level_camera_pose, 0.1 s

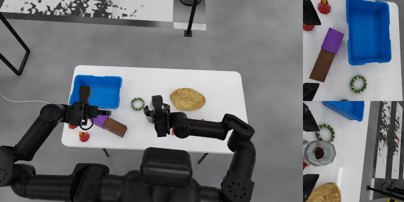R 37 1069 490, -11 71 70, 99 1 15, 86. L -268 1011 429, 4 93 37, 99 0 -11, 108. Camera 1298, 1 90 44, 100 -1 0
R509767373489571570599501515086 L433753357504593537599500489108

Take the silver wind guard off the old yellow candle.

R509770376489571570599500515085
